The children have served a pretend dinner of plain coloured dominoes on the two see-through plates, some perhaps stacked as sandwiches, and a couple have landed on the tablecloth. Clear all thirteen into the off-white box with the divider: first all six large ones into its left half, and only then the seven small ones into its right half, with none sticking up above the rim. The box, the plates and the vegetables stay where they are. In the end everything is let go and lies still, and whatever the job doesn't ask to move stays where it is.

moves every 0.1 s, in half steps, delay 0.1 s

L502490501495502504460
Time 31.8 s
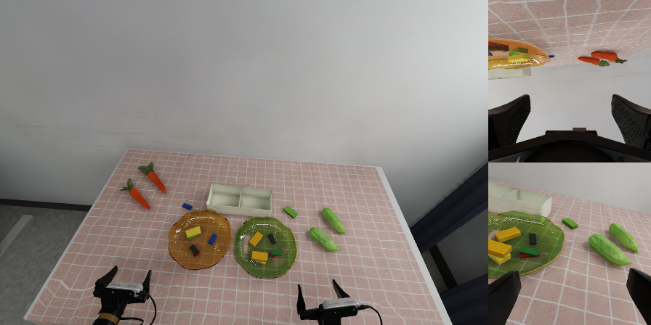C547 R562695305497530595598482509100 L420694314506534594401491509100

L504482501490504508460
L508464506480508515460
L514452512474512521479
L521448522469518525492
L527450528466520525500
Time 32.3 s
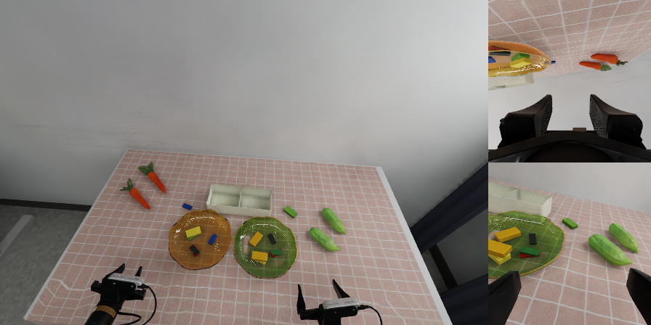C547 R562695305497530595598482509100 L421688315506548588403483516045

L531458536464522524500
L531466540464524524500
L532476549464526524500
L537482552464528524500
L542490555465530520500
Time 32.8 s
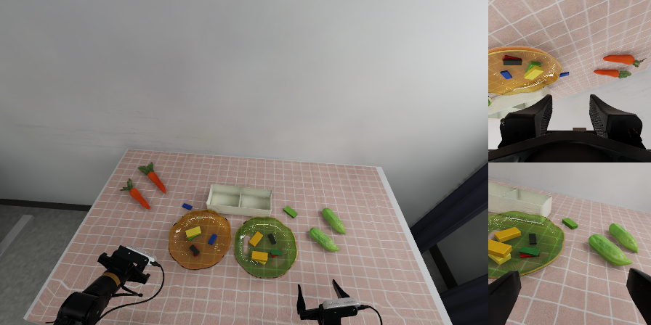C547 R562695305497530595598482509100 L427681324509570571411474537045

L545498558466530518500
L549508560464534517500
L551516559465534515500
L553524561467534513500
L556532560467534513500
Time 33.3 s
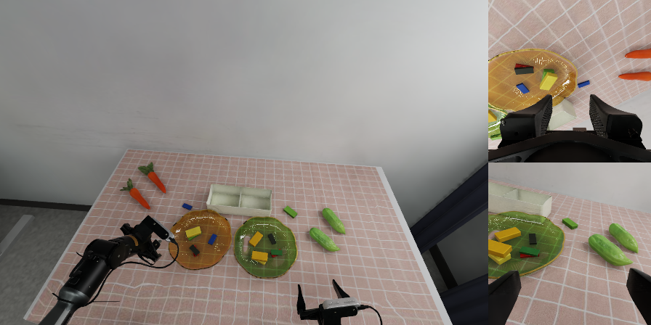C547 R562695305497530595598482509100 L436683338512587548425476562045

L542524538477524509500
L541528535479526505500
L544536538477528506500
L541532535479526505500
L543540532478526504500
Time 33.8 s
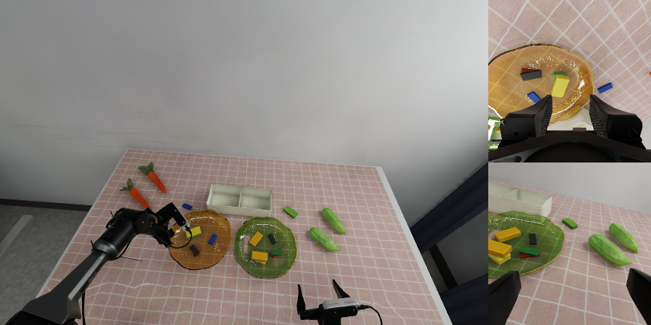C547 R562695305497530595598482509100 L443691347513595530439484578045

L547548534478526504500
L545546530479524503500
L544550528480524501500
L539548524483522500500
L537544520486520500500
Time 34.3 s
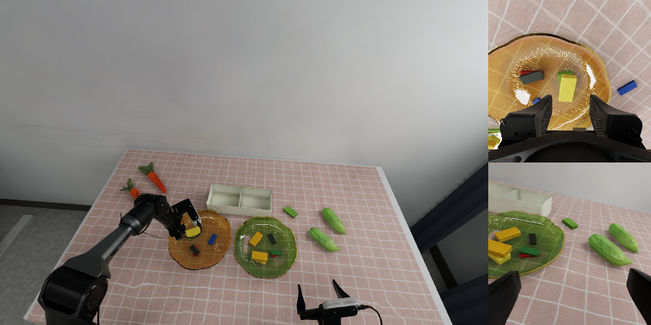C547 R562695305497530595598482509100 L450701354514598515452494587045

L532536517488516499500
L526528511488514499500
L523522509491510499500
L521518505494508498500
L519514504496506499500
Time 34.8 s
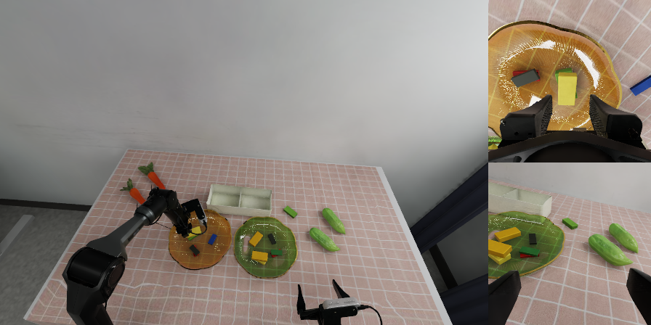C547 R562695305497530595598482509100 L454708358514599508458499591045

L517514504497506498500
L515512506497506498500
L515512506497506498500
L515510506497506498500
L513506502
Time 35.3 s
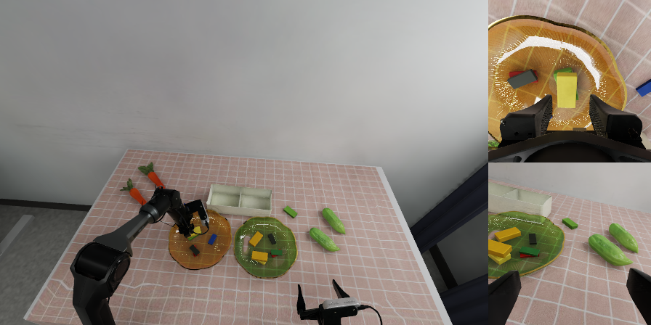C547 R562695305497530595598482509100 L455711359515599505461501592045

L513502499
L511500498
L511498498
L511498498
L511498498
L508498498
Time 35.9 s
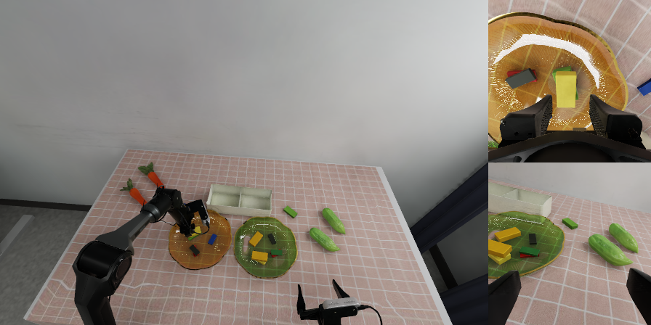C547 R562695305497530595598482509100 L456711359515599505462501592045

L506500499
hold
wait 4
L501514498
L503526495
L505534493
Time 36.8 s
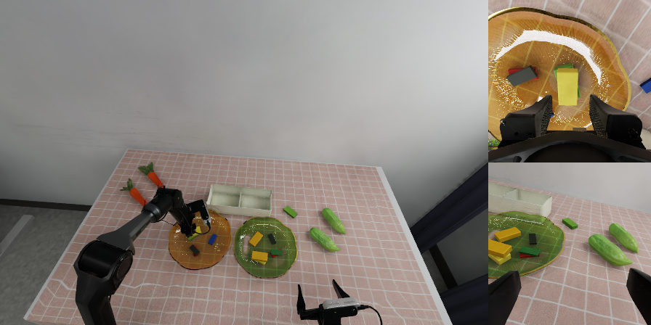C547 R562695305497530595598482509100 L457712359516599504463502593045

L503532495499500502500
L501528498
L500524500
L497520501
L497522501
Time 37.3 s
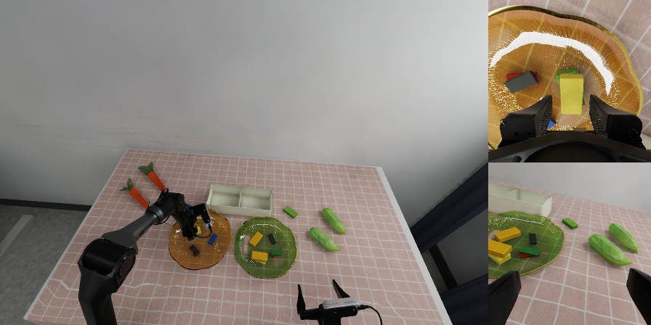C547 R562695305497530595598482509100 L457717358515599503463503593045

L498522499
L498522499
L498514499
L498508499
L498506499
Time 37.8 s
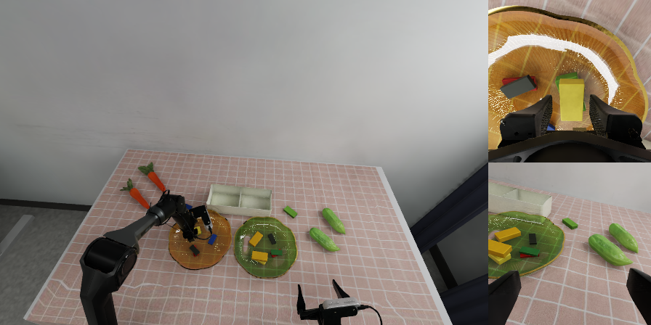C547 R562695305497530595598482509100 L457719358515599503463503593045

L498506499
L498506499
L500504500
L499502502500500500476
L500500500500500500476
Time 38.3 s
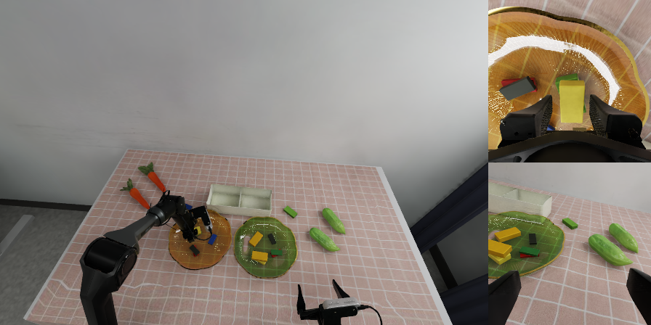C547 R562695305497530595598482509100 L457720358515599504463502593030

L500500500500500500488
L500500500500500500494
L500500500500500500494
L500500500500500500494
L500500500500500500504
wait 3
L500482500500498500490
L500462500
L504436508501484498490
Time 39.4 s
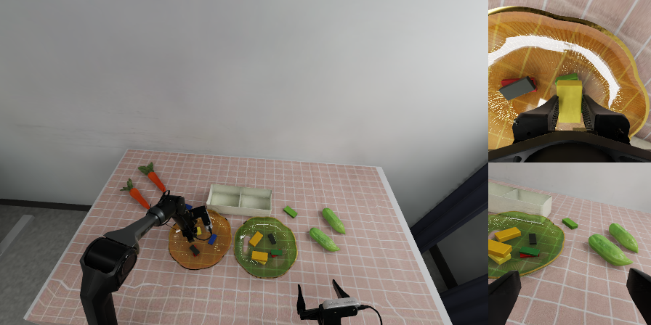C547 R562695305497530595598482509100 L458718358515599503462503592028

L509412518503472499490
L520412538507460500490
L528422551507454500490
L534440560507450500490
L535458563506450499490
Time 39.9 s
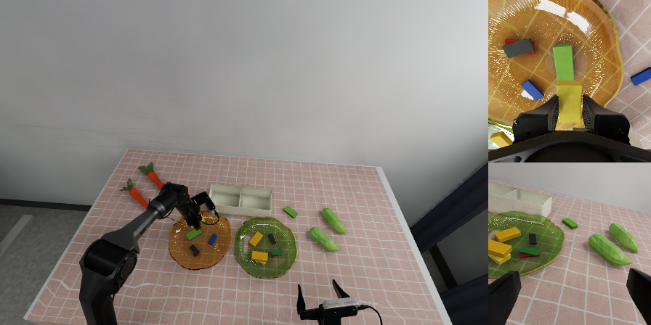C547 R562695305497530595598482509100 L463704367515598511441500581028

L534474564506450499490
L534480564507450497490
L532482566511450495490
L534482564512450493490
L534482567513452492490
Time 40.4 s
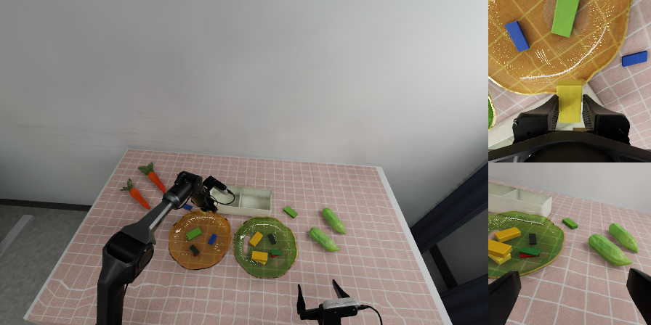C547 R562695305497530595598482509100 L473702381512597522416499554028

L534484567514452490490
L536490568513452487490
L536498568515452486490
L526516557510456490490
L518534544506460492490
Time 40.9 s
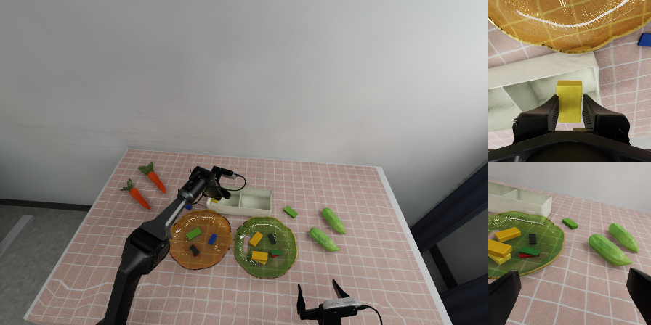C547 R562695305497530595598482509100 L480703394512594532404502528028

L508548527499468497490
L500552514497476501490
L498544511499482502490
L498528511500486500490
L496522509501490503490
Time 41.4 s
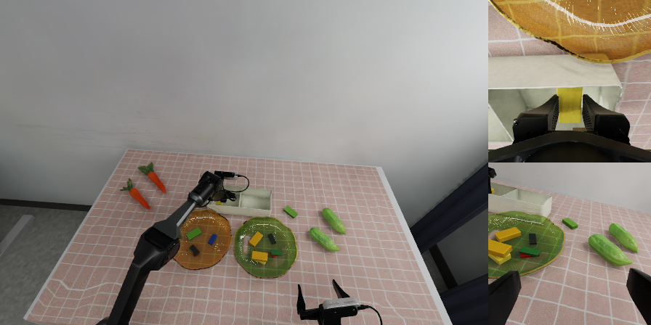C547 R562695305497530595598482509100 L481715396507595530401503512028

L496518509501494503490
L497512508
L497506508502498501490
L499504509
L497508508501498503490
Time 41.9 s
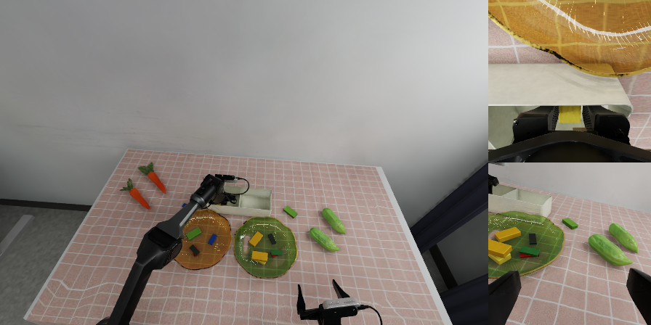C547 R562695305497530595598482509100 L481721396505596528401502511028

L497510508
L497508508
L495502504501498503504
L497498505
L495498504
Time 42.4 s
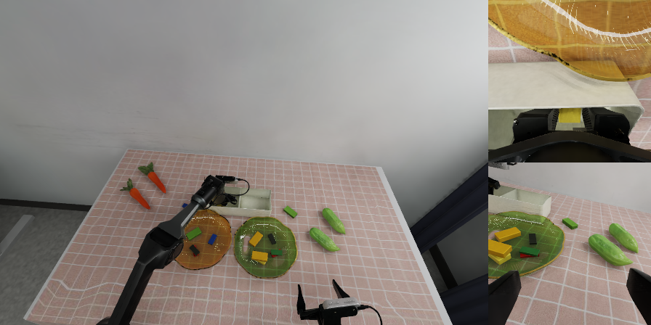C547 R562695305497530595598482509100 L481722396505596528401502511028

L496498502
L494498501
L494498501
L496498502
L496498502501498503514
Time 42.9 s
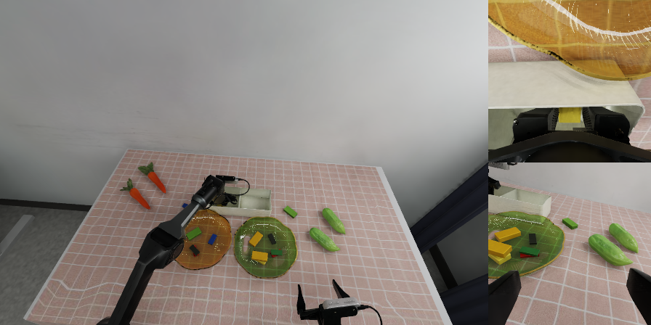C547 R562695305497530595598482509100 L481722396504596528401502510030

L496498502499498502508
L497498501
L499494502
L501494503
L501494503
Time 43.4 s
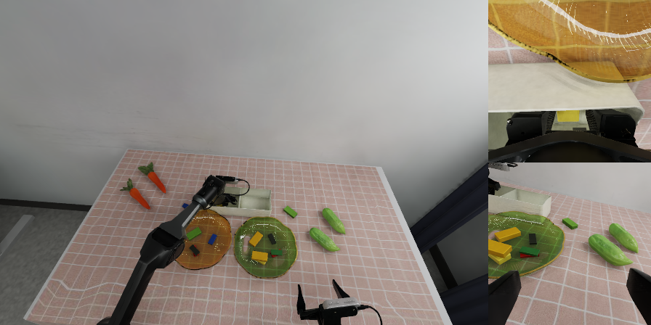C547 R562695305497530595598482509100 L481723396503596527400501510036

L502494501
hold
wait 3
L500482500504500498500
L500464500508502496500
L500432500512502493500
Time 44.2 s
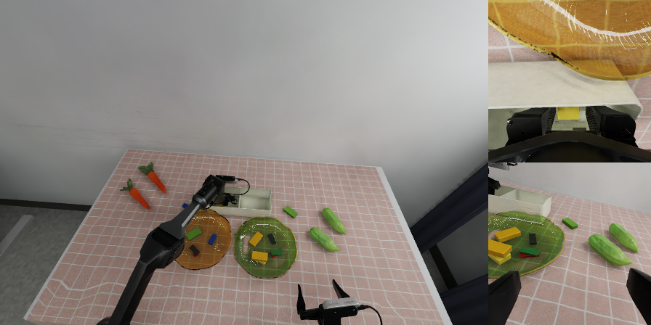C547 R562695305497530595598482509100 L481720396504596528400501510036

L503404502517504492500
L512402493516510491500
L519412484512516493500
L534442465507522497500
L551464447500524500500
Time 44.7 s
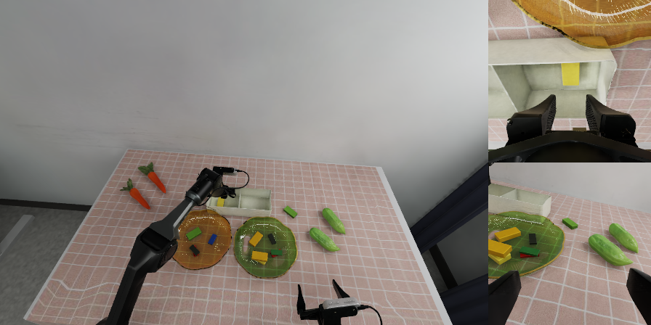C547 R562695305497530595598482509100 L483703394509593536401504516036

L553482444497522501500
L558494440496524499509
L558502436493524503509
L560506434493526503505
L564510432493528503500
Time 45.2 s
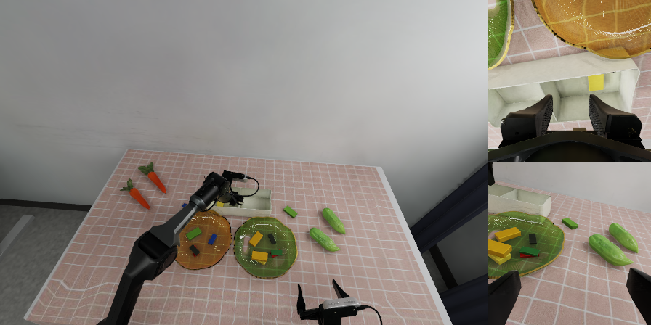C547 R562695305497530595598482509100 L494702383513594532405503529044

L561512428492528502500
L560512430492528502500
L560512430492528502500
L560514430493528503500
L559516429493526503500
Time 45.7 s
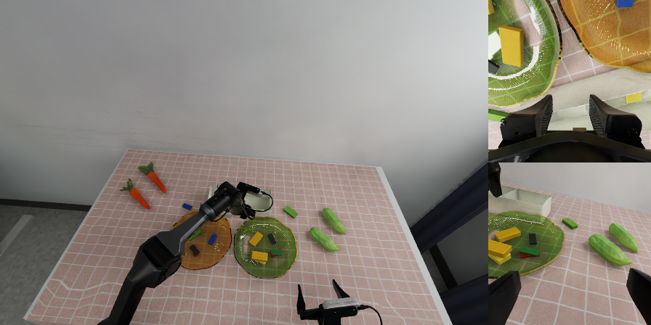C547 R562695305497530595598482509100 L506704370517596524411504546044

L555520434493524503500
L548522441494520501500
L539524449494518501500
L533524459494514501500
L529520469497512501500
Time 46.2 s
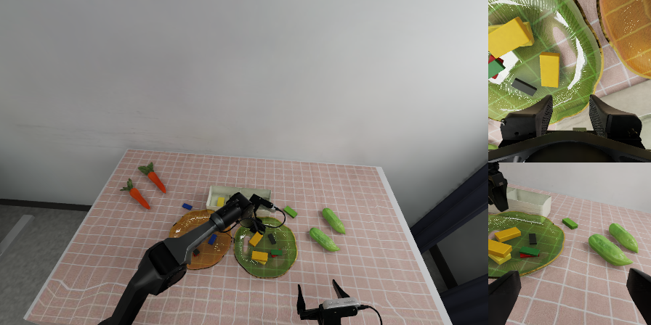C547 R562695305497530595598482509100 L515707359518597518418505557044

L519518479497508501500
L515522486496506502500
L512524489496506502500
L512526489496506502500
L512522486496506502500
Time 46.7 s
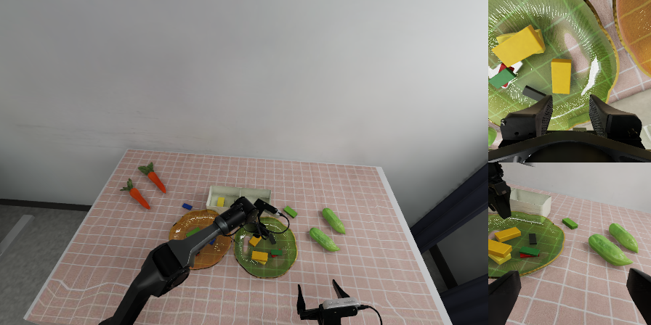C547 R562695305497530595598482509100 L518710356518597516420505559044

L512520486496506502500
L513520487496506502500
L511518488496506502500
L507514490
L506510492
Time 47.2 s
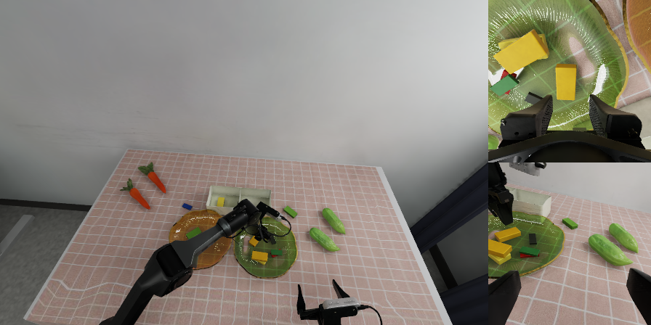C547 R562695305497530595598482509100 L519713355517598515421504561044

L505506493
L505506493
L505506493
L505506493
L503506495
L502504497
hold
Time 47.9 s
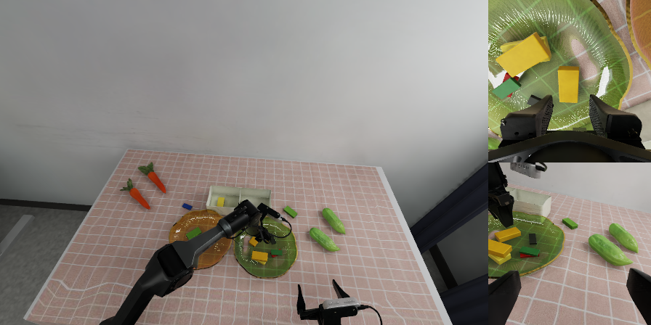C547 R562695305497530595598482509100 L520713354517598514421505562044

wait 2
L501510503
L502520504499498502500
L503530502
L505534503
L504530505
L502528504
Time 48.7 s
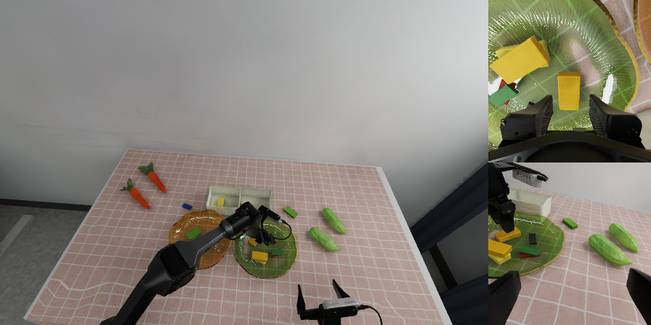C547 R562695305497530595598482509100 L520718354516598513422504562044

L501526503
L501524503
L501524503
L501524503
L501520503
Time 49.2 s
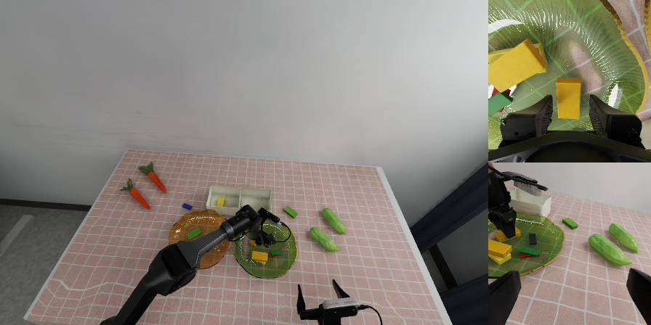C547 R562695305497530595598482509100 L520722354516598513422504562044

L501512503
L499506502
hold
hold
hold
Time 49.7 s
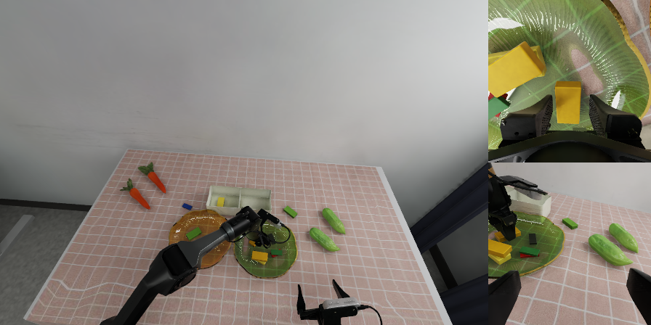C547 R562695305497530595598482509100 L520724354515598513422504562044

hold
L502498501500500500477
L502498501500500500477
L499496502500500500489
L500498500500500500494
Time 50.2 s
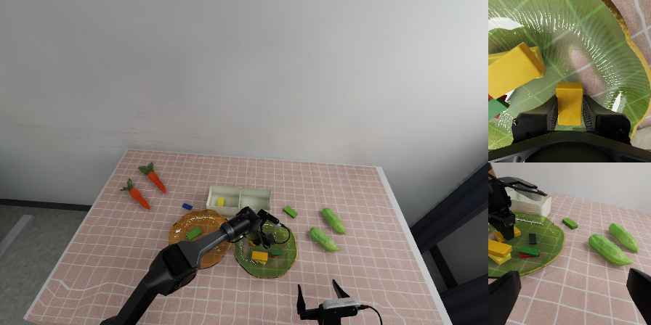C547 R562695305497530595598482509100 L520724354516598513422504562029

L500498500500500500494
L500498500500500500494
L500498500500500500504
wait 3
L500480500500498500490
L500464500501498498490
L497436501503492495490
L495414504506486492490
L483404525510480490490
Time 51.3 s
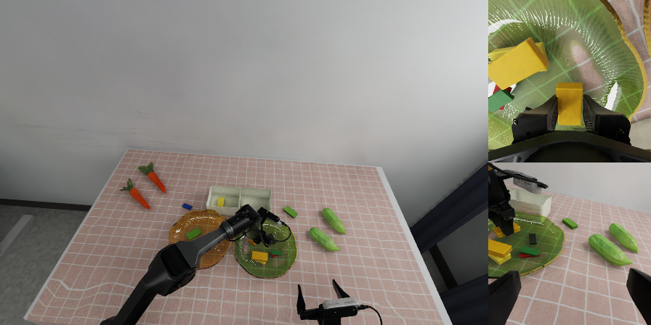C547 R562695305497530595598482509100 L520717354517598514420506559029

L472408544511478488490
L460430562510476490490
L448452576508476491490
L444464578509476494490
L446472579509476494490
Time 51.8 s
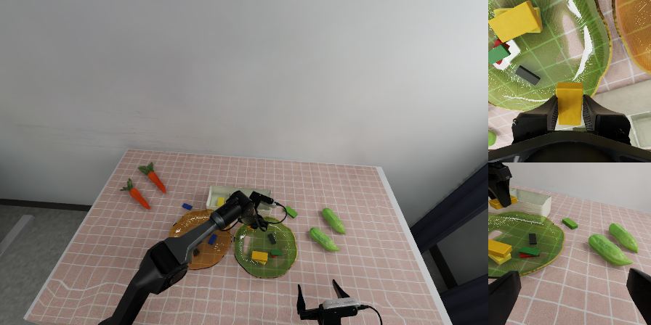C547 R562695305497530595598482509100 L514704365522595522412509547029

L449476579508476491490
L449482579508476491490
L449490581508476491490
L452494584508476491490
L452494584510476490490
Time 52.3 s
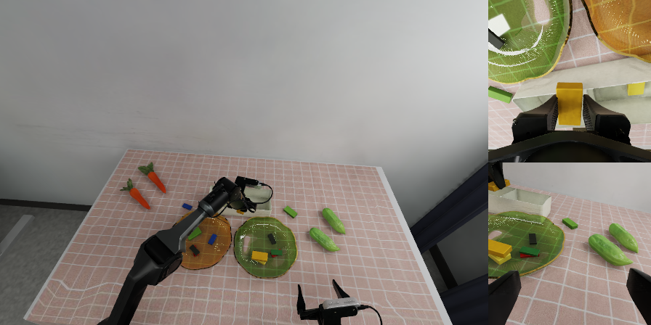C547 R562695305497530595598482509100 L504699380523593530406513532029

L452502584508476488490
L452506584508478488490
L458510575507480490490
L469528559506484492490
L478544546503486492490
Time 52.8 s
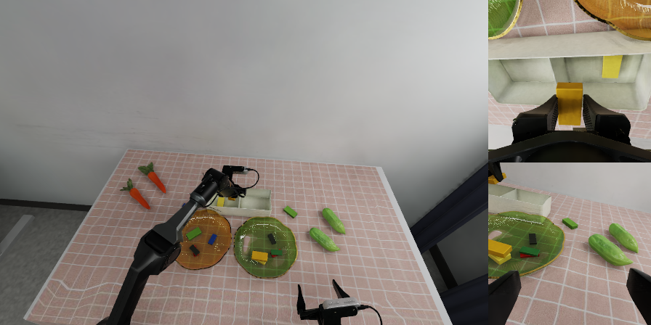C547 R562695305497530595598482509100 L494701395523590538403517518029

L490560529499488494490
L497570515494490498490
L500568507493492500490
L499558504494494501490
L499540504
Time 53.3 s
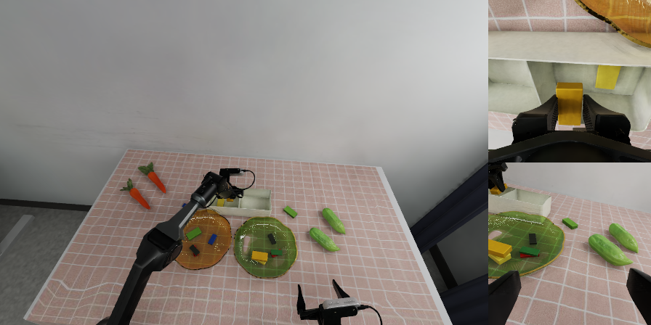C547 R562695305497530595598482509100 L493712398522591536402519512029

L499532504497498501490
L499530504
L499530504496498502490
L499526504
L499524504496500502490
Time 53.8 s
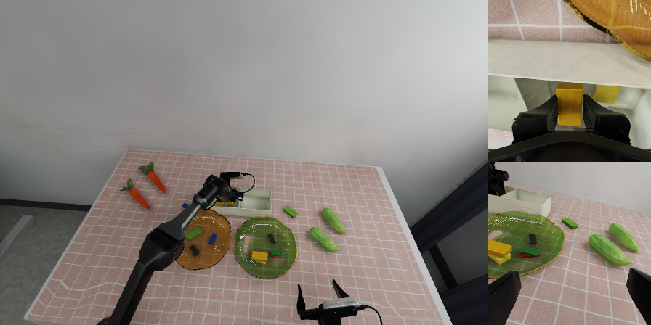C547 R562695305497530595598482509100 L493717398521592534402518511029

L499522502
L497520501498500503490
L497516501498500503504
L497510501
L497506501
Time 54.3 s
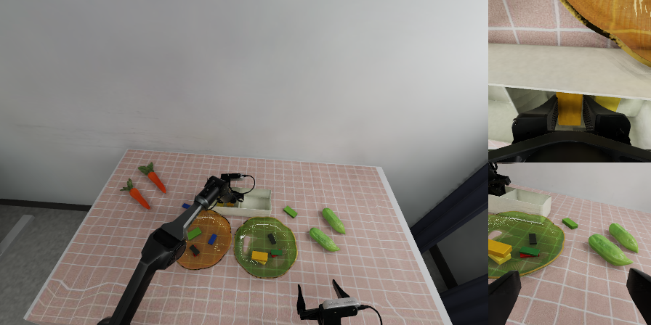C547 R562695305497530595598482509100 L493720399520592533402517510029

L497504501
L496504502
L496504502
L499504502
L499502502500500500514
L499502502500500500508
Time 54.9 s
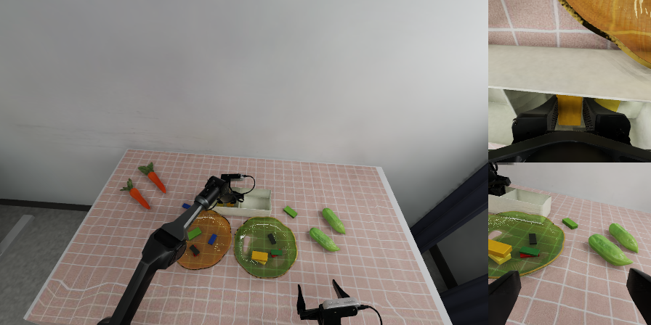C547 R562695305497530595598482509100 L493721399520593533402517510036

hold
hold
hold
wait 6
L500488500504500498500
L500474500507500497500
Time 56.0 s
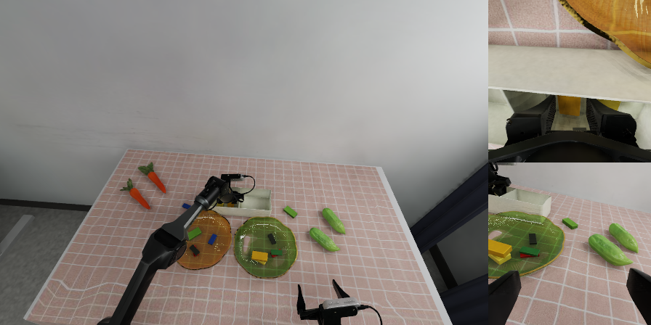C547 R562695305497530595598482509100 L493721398520593532402517510037

L500442500511502495500
L501408503515504493500
L492400494514510497500
L484406484508518503500
L464436464499524512500
